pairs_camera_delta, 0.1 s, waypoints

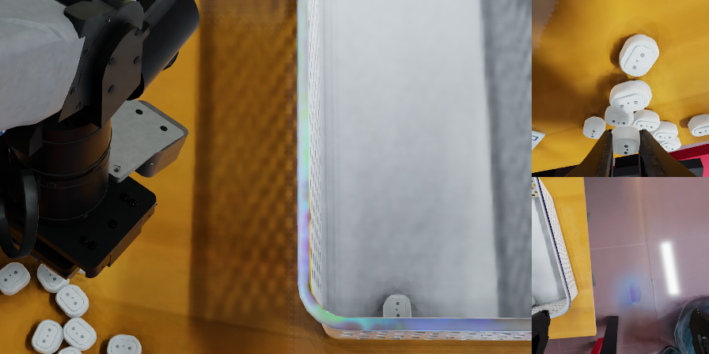R 324 8 496, 12 -10 99, 96 25 -9, 90. L -137 52 756, -15 52 84, 82 55 -19, 16. Camera 770, 0 -34 -94

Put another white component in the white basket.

R: position x=+0 y=+0 z=+0 | L: position x=+42 y=-20 z=-84 rotation rx=-1.3 ry=-5.7 rz=-11.6 grip=-6
